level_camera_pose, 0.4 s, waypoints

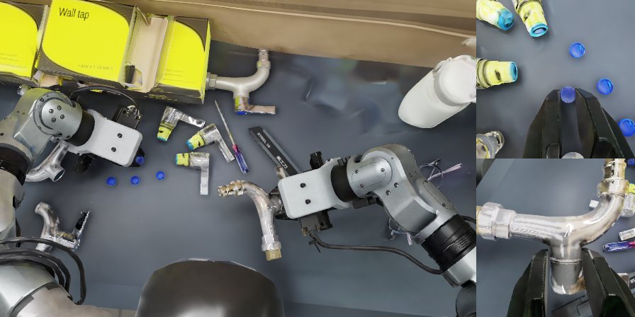R 57 858 71, -71 68 -19, -27 -2 96, 24. L -152 928 145, 57 78 -25, -40 0 -92, 11. Camera 943, 0 99 15, 100 0 0
R514715268429568481473498596024 L462732286557578475460500408011

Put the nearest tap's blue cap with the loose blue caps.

R514715268429568481473499596000 L462733285557578474459500409000
